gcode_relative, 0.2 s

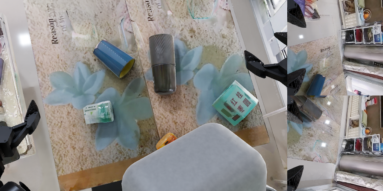R 376 -321 221, 77 27 -58, 29 -96 -6, 92. L 379 322 227, 78 -25 -57, -29 -96 2, 92. Camera 152 44 1103, 17 -4 -98, -24 -97 0

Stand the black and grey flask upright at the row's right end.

T1 G91 G1 X1.7 Y4.9 Z-2.5 A-0.9 B0.1 C1.8 S92.4
